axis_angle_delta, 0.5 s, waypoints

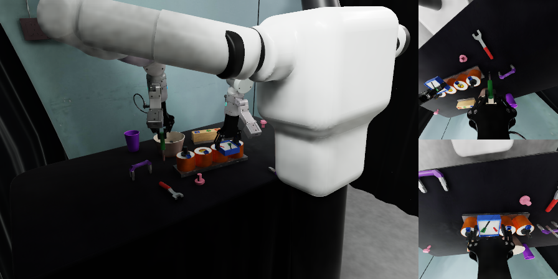R 372 -5 97, 25 0 -97, 1 100 1, 71. L 421 225 169, 24 -10 -97, 40 92 0, 15. Camera -438 532 525, 80 -46 -39, -50 -87 -1

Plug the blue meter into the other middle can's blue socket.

right position: 0.6 -0.1 -1.2; rotation: -0.86 -0.52 0.03 0.6; gripper: 7.2
left position: 0.0 0.0 0.0; rotation: 0.28 -0.15 0.95 0.1; gripper: 0.0
